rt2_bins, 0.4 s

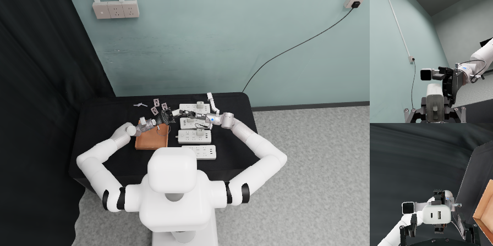R 479 -44 280, 23 97 5, 34 -3 -94, 69. L 479 1 276, 19 -92 33, -90 -30 -32, 27. Camera -197 -34 1317, 51 -2 -86, -5 -100 -1

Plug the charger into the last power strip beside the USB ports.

0 130 136 129 128 128 128 1 128 128 128 128 128 128 255
